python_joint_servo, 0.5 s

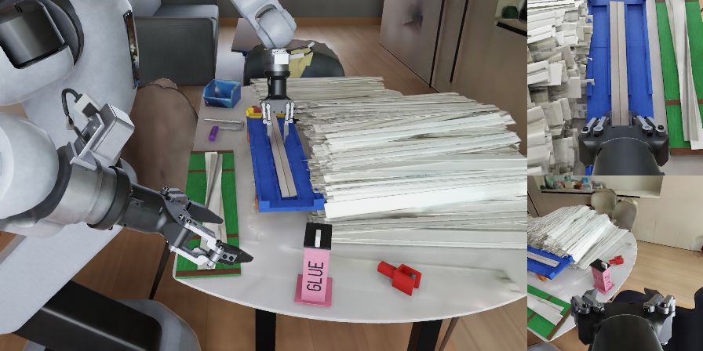R joints -131 49 109 122 51 -35 -56, 299 -432 236, 73 35 -59, 42 -91 -2, 90. L joints 109 51 -46 -104 -64 10 34, 422 213 75, 0 -27 -96, -100 -1 0, 33. Camera 300 -928 604, 7 87 -48, 100 -7 1
right.servo_j([-2.292, 0.854, 1.895, 2.135, 0.893, -0.617, -0.977])
right.gripper.move(0.090)
left.servo_j([1.909, 0.895, -0.794, -1.823, -1.111, 0.173, 0.601])
left.gripper.move(0.033)

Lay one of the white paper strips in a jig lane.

left.servo_j([1.938, 0.895, -0.795, -1.817, -1.101, 0.164, 0.579])
left.gripper.move(0.023)
